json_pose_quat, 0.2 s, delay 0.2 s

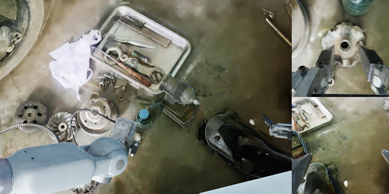R 297 -341 239, 79 20 -58, 25 -97 1, 101. L 328 79 49, 28 -19 -94, -57 -82 0, 35. Camera 112 71 1203, 29 -7 -96, -22 -97 0
{"right": {"position": [0.297, -0.341, 0.239], "rotation": [0.054, -0.881, -0.113, -0.457], "gripper": 0.101}, "left": {"position": [0.328, 0.079, 0.049], "rotation": [0.050, 0.940, -0.296, 0.164], "gripper": 0.035}}

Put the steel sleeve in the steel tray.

{"left": {"position": [0.333, 0.077, 0.035], "rotation": [0.050, 0.940, -0.295, 0.164], "gripper": 0.031}}
